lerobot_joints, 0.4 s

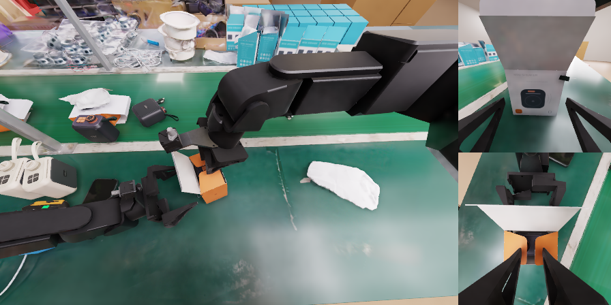R joints -77 17 90 -115 -77 16 66, 361 70 130, -17 40 -90, 91 41 1, 34. L joints 32 -69 -97 122 37 6 34, 332 131 63, 41 -91 0, -91 -41 1, 99. Torso joints 120. Base. Camera 220 25 425, 50 -1 -87, -1 -100 0
{"right_j1.pos": -77.1, "right_j2.pos": 17.2, "right_j3.pos": 89.9, "right_j4.pos": -115.5, "right_j5.pos": -77.3, "right_j6.pos": 16.0, "right_j7.pos": 66.4, "right_grip.pos": 34, "left_j1.pos": 32.4, "left_j2.pos": -68.5, "left_j3.pos": -96.6, "left_j4.pos": 121.7, "left_j5.pos": 36.5, "left_j6.pos": 6.0, "left_j7.pos": 34.0, "left_grip.pos": 99, "t1.pos": 120.0, "forward.pos": 0.0, "left.pos": 0.0, "turn_left.pos": 0.0}

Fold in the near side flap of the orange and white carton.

{"right_j1.pos": -76.4, "right_j2.pos": 17.2, "right_j3.pos": 90.4, "right_j4.pos": -115.3, "right_j5.pos": -77.0, "right_j6.pos": 16.0, "right_j7.pos": 66.3, "right_grip.pos": 36, "left_j1.pos": 32.4, "left_j2.pos": -68.5, "left_j3.pos": -96.6, "left_j4.pos": 121.7, "left_j5.pos": 36.5, "left_j6.pos": 6.0, "left_j7.pos": 34.0, "left_grip.pos": 100, "t1.pos": 120.0, "forward.pos": 0.0, "left.pos": 0.0, "turn_left.pos": 0.0}
